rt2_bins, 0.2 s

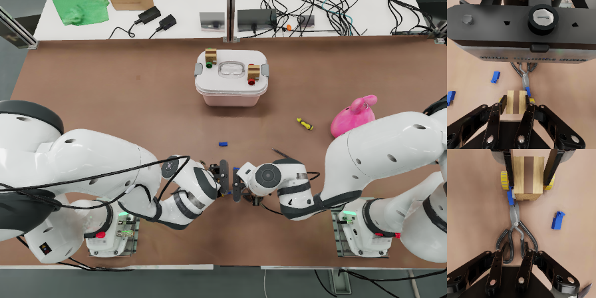R 107 -82 11, 0 0 -100, 100 -1 0, 40. L 129 53 53, 0 -42 -91, -100 1 0, 43. Camera -8 36 932, 32 1 -95, -1 -100 -1

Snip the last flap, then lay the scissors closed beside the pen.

0 128 128 128 129 128 128 168 127 128 129 127 128 128 244
